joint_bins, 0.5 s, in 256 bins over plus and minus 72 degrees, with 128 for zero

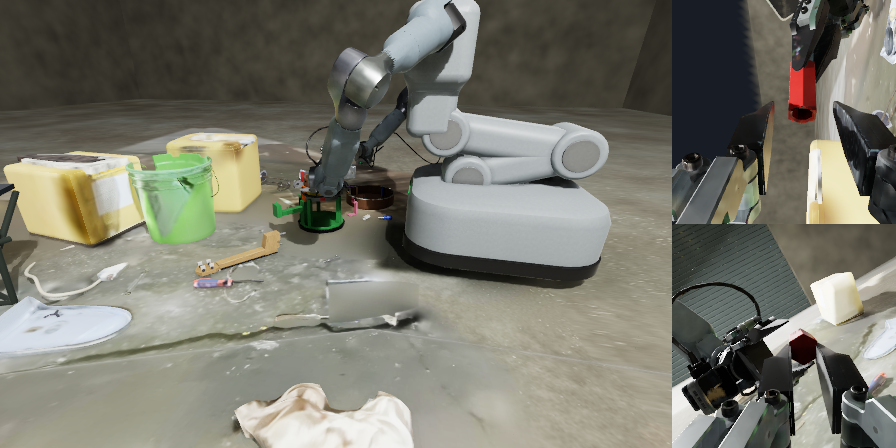R joints -49 41 -34 85 75 29 -52, 356 -23 337, 33 92 20, 87 -22 -45, 15. L joints 13 -34 80 -89 49 -11 -56, 361 22 337, 27 -96 9, 3 -8 -100, 34. Camera 43 1275 603, 20 -89 -40, -98 -22 0

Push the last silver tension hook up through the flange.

128 128 128 128 128 128 128 0 128 130 129 129 129 127 125 89
